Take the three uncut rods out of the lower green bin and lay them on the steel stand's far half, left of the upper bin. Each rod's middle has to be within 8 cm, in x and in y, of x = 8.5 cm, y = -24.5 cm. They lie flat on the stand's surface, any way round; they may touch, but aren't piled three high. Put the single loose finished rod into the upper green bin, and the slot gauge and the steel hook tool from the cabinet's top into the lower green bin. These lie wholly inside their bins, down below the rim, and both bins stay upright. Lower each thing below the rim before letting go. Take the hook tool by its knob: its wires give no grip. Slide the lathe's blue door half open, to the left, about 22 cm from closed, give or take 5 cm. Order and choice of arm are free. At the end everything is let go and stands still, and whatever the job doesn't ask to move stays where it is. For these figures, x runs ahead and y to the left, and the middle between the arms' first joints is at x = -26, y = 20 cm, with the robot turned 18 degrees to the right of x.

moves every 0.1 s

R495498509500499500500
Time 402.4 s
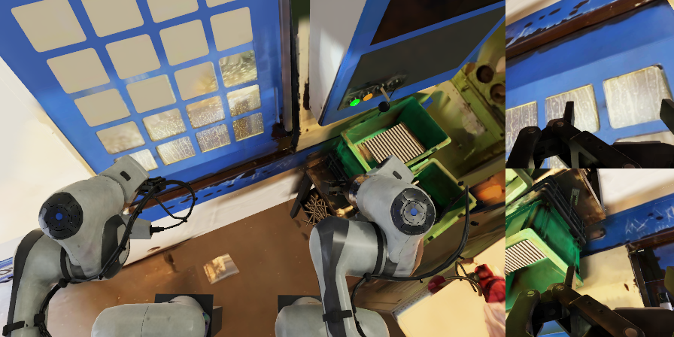C568 R561690318500589545400499500089e547641170 L429686319500587549400499501088e441644168

R489496518501498501500
R476491539504495501500
R463487557508493502500
R451484573512491503460
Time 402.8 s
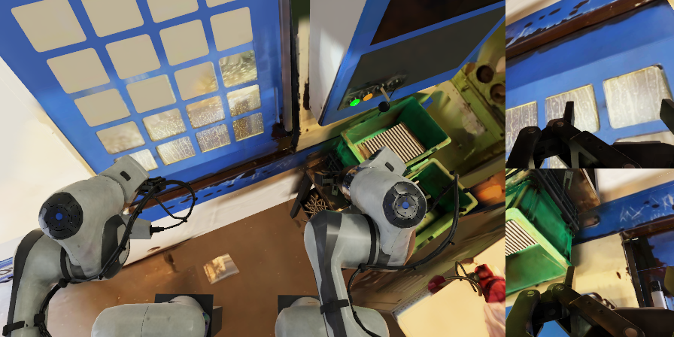C568 R558688324498587549400500497089e549639173 L429686319500587549400499501088e441644168

R445483582515491503460
R443485585518491504460
R443486585520492504477
R448489578519493503493
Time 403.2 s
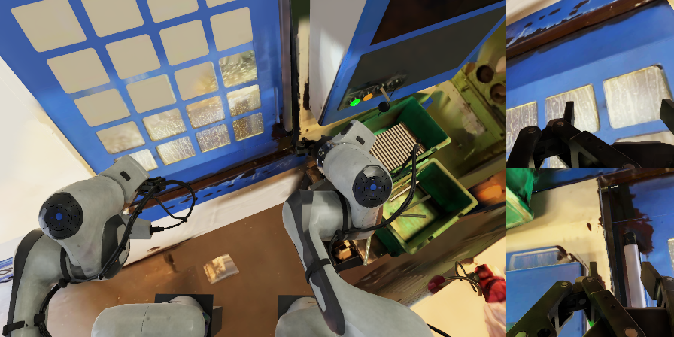C568 R540683350489574567401499486048e555626191 L429686319500587549400499501088e441644168

R452491572518494502500
R461495563515495502500
R468497556513496501500
R478500544509497501500
